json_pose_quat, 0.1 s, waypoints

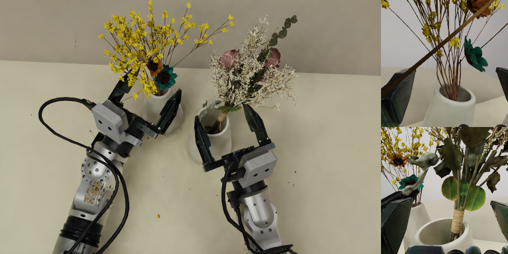R 381 -56 151, 88 38 28, 44 -88 -19, 80. L 430 55 154, 82 -49 29, -55 -82 19, 81. Camera 70 -18 918, 35 2 -94, 5 -100 0
{"right": {"position": [0.381, -0.056, 0.151], "rotation": [0.239, -0.597, -0.062, -0.763], "gripper": 0.080}, "left": {"position": [0.430, 0.055, 0.154], "rotation": [0.287, 0.585, -0.100, 0.752], "gripper": 0.081}}

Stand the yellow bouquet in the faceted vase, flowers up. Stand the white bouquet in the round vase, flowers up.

{"right": {"position": [0.330, -0.082, 0.147], "rotation": [0.243, -0.593, -0.065, -0.765], "gripper": 0.082}, "left": {"position": [0.386, 0.079, 0.125], "rotation": [0.281, 0.585, -0.100, 0.754], "gripper": 0.082}}
